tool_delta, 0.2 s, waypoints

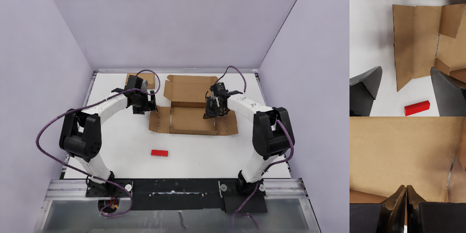R 176 787 472, -24 91 35, 96 27 -6, 0. L -131 762 488, 31 85 42, 94 -33 -3, 80. Camera 853, 1 86 51, 100 -1 0

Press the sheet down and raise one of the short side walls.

R499505520499499500500 L493502525501499501501
